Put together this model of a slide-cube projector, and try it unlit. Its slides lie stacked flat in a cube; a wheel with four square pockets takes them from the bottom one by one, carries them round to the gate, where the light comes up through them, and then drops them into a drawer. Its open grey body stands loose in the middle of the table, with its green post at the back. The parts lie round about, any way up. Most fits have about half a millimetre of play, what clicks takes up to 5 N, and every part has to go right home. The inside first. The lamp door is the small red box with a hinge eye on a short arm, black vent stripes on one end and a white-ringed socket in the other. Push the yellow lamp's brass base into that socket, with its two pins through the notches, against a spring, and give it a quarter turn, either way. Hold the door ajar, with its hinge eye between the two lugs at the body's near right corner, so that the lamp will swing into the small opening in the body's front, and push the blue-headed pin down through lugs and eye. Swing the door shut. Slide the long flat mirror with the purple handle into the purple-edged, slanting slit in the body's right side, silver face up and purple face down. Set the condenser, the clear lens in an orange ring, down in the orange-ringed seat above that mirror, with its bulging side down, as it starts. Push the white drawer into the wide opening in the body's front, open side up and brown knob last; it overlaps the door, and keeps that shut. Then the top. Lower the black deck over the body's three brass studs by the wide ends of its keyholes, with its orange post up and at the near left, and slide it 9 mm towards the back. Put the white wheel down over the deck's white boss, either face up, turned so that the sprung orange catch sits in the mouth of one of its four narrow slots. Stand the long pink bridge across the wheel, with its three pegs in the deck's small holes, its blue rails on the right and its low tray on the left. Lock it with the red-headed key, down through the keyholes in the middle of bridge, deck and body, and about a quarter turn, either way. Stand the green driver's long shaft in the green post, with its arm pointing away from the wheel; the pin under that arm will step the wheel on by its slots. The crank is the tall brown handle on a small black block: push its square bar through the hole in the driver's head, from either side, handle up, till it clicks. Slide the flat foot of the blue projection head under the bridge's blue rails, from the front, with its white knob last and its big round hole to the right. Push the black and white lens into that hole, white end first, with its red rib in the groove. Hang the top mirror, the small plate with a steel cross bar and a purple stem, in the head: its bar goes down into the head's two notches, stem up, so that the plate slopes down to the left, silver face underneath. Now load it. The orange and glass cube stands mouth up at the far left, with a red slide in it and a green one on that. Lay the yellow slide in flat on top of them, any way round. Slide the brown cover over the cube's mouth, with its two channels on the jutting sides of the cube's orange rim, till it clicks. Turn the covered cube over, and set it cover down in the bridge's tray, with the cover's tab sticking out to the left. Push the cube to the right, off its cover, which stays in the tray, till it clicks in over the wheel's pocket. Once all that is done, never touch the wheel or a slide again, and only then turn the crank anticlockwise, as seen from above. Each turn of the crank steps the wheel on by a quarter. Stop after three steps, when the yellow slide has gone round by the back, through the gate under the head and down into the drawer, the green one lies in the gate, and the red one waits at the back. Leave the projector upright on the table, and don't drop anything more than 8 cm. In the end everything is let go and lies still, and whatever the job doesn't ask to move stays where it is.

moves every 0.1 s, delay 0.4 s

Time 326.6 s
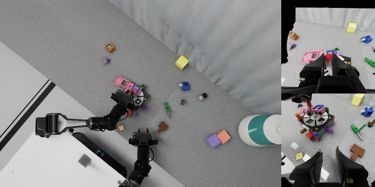C581 R510857262501566575600501498032 L493842310536555576589504455016

L501497500
hold
hold
hold
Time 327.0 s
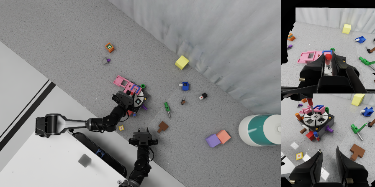C581 R510857262501566575600501498032 L495840308540554574588501452016

L501500498
L502499497500501500490
L502499496
L502500497
L501501498
L501502499
L500503500
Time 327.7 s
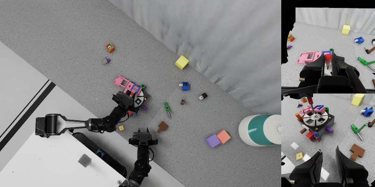C581 R510857262501566575600501498032 L496839307541553574587501451016

L500503500
L499504500
L499504500
L499504501
